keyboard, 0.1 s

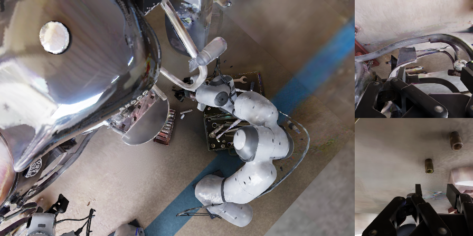R 18 1350 296, -56 77 32, -50 0 -87, 47. L -473 1031 -230, -24 88 40, -86 0 -51, 88. Camera 1399, 1 100 10, 100 -1 0

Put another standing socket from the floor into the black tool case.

R> a1 f5 w1
